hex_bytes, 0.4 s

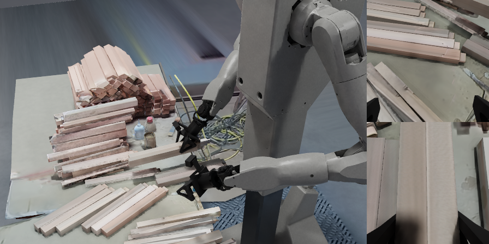R -16 1208 1562, -59 78 -23, -36 0 93, 51. L 10 1101 1195, -69 58 44, 54 0 84, 90. Base. Camera 1315, 0 56 83, 100 0 0

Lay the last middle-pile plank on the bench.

5CF90B6A97CD83384D9B8800800800800800800000800800800
